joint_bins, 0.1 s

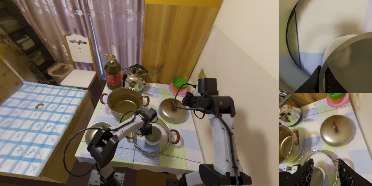R joints 6 88 120 -80 0 23, 345 -189 376, 66 7 -75, -19 -95 -26, 41. L joints -37 96 73 -57 1 -39, 266 24 93, 11 -12 -99, 1 -99 12, 9. Camera -99 53 870, 69 4 -72, 9 -100 3

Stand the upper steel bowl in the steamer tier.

128 128 128 128 128 128 112 128 129 127 130 128 129 0
